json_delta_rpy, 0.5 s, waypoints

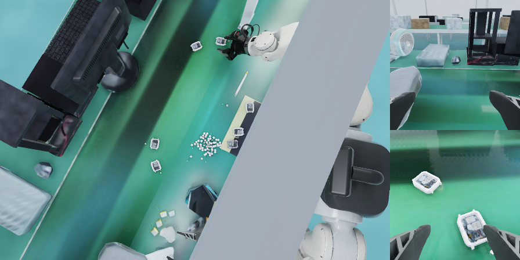R 375 -532 43, 68 -27 -68, -38 -93 -1, 62. L 459 299 255, 92 -28 -26, -29 -96 0, 82. Camera 427 61 1336, 2 -15 -99, -99 -13 0

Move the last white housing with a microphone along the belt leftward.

{"right": {"position": {"x": -14.8, "y": -16.9, "z": -5.3}, "rotation": {"roll": -0.5, "pitch": 1.8, "yaw": -4.3}, "grip": 0.77}}
